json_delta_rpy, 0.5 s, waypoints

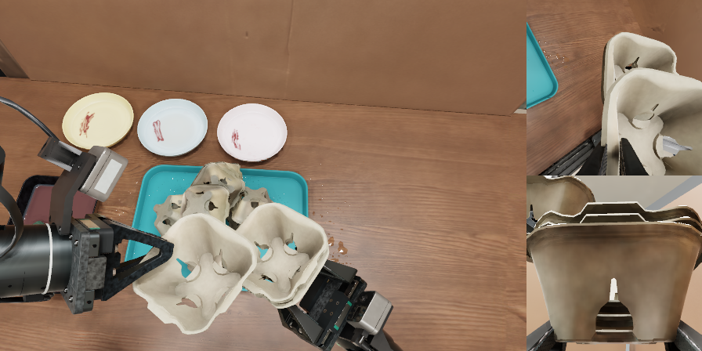R 171 -76 376, 38 71 59, 86 -51 5, 59. L 158 64 471, 30 -77 -56, -42 -64 64, 8. Camera 51 -42 847, 47 2 -88, 7 -100 2

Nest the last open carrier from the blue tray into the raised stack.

{"right": {"position": {"x": 2.7, "y": 0.4, "z": -2.2}, "rotation": {"roll": -0.3, "pitch": 0.5, "yaw": -0.2}, "grip": 0.56}, "left": {"position": {"x": 23.8, "y": -29.3, "z": 1.7}, "rotation": {"roll": -2.4, "pitch": 0.5, "yaw": -0.8}, "grip": 0.00}}
